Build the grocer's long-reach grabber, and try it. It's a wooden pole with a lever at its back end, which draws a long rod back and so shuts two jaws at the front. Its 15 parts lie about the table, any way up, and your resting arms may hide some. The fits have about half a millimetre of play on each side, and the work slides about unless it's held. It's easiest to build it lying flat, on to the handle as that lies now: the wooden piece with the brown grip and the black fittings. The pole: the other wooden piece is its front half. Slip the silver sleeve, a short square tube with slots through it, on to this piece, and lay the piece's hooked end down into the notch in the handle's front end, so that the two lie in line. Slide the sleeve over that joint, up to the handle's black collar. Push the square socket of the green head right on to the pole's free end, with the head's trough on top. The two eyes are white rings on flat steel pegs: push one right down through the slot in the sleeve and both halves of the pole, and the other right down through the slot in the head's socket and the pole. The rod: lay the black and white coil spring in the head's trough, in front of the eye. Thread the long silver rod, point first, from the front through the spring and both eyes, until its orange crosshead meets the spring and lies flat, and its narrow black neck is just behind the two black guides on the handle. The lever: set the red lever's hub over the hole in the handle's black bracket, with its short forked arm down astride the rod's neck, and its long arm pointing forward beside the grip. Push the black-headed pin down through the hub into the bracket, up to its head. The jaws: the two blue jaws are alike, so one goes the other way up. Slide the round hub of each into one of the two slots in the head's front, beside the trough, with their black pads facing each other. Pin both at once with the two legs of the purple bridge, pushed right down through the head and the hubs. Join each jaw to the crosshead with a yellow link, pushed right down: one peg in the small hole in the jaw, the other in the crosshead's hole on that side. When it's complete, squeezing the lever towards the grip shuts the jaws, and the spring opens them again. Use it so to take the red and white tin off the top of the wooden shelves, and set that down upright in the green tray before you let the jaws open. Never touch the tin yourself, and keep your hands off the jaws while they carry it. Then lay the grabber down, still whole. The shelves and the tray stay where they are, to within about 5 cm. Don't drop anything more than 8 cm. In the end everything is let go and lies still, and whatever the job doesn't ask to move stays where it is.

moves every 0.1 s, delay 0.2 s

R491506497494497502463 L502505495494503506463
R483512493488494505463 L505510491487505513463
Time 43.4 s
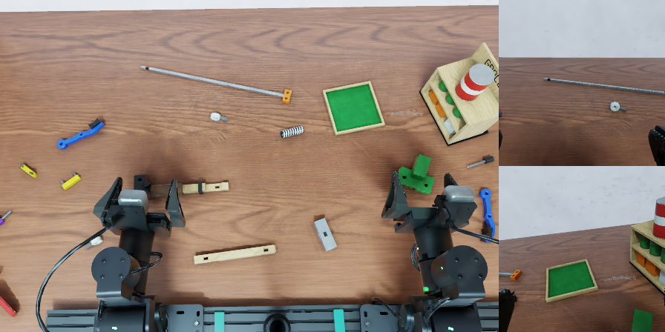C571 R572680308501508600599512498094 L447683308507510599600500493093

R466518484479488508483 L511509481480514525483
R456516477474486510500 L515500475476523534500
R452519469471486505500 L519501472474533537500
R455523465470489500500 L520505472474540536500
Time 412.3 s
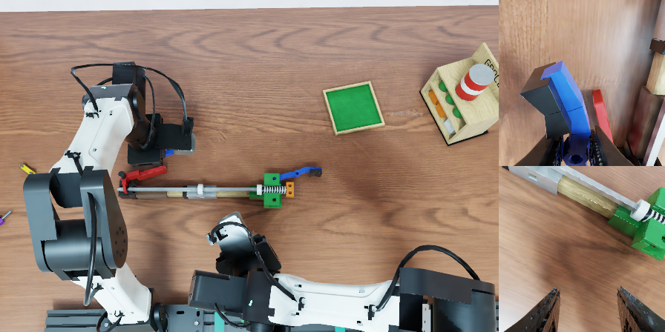C571 R495708289495574567591476534037 L444712332507600502504502400015

R535483544500514498500 L505492501503502500490
R531484541495508494500 L505492501503502500490
R525485536483492488500 L504492501503502500490
R522488532472478482500 L504492501503502500490
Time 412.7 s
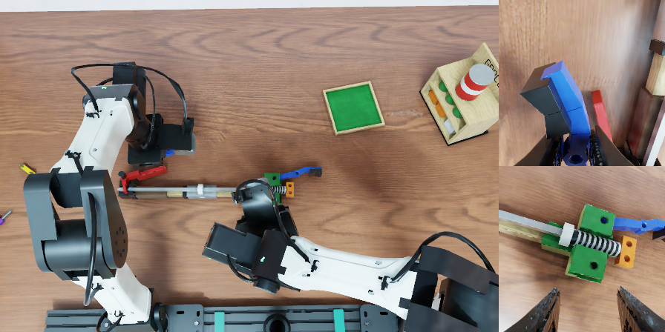C571 R507706302510575565594472517037 L444712332507600502504502400015

R520492528464464484500 L503492502503502500490
R517499525459456487500 L503493502503502500490
R516506522458450495500 L512490498503503500490
R514507521458447504500 L521488494503504500490
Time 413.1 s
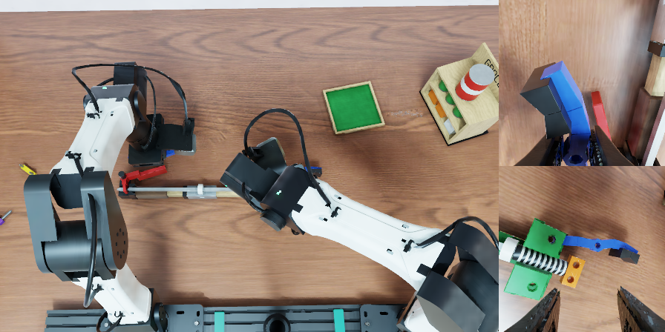C571 R517701313514591539583468546037 L445712331507600502504502400015

R513505521463447515500 L539483488503506499490
R511503522468447525500 L552480482503506499490
R510502522476449535500 L563482477503506498490
R509500523483452543500 L567485474503506498490
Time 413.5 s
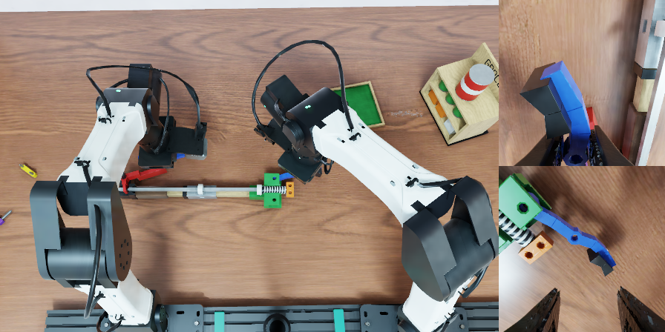C571 R526703321501600499554500584037 L456709328507600504495504400015

R510498524493456550500 L569491472502505498490
R509497525501460555500 L569494472502505498490
R509495526512467558500 L569496472501504498490
R509494528521473560500 L569496474502503497490
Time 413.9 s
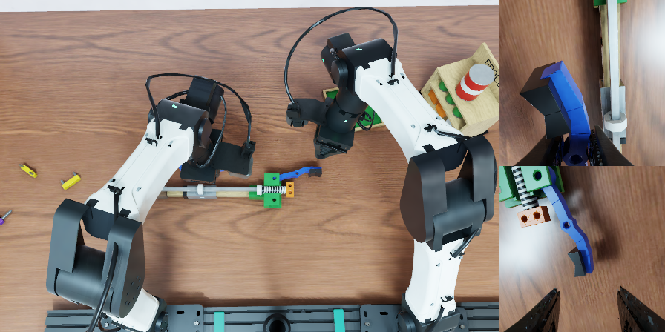C571 R532704329465590475512530595037 L480706318509600504482505402015

R506502525524480552500 L570496476503503497490
R504509523525486545500 L572496478503503497490
R498516515519492531500 L575496482504503497490
R497520508513496520500 L576495484504504497490
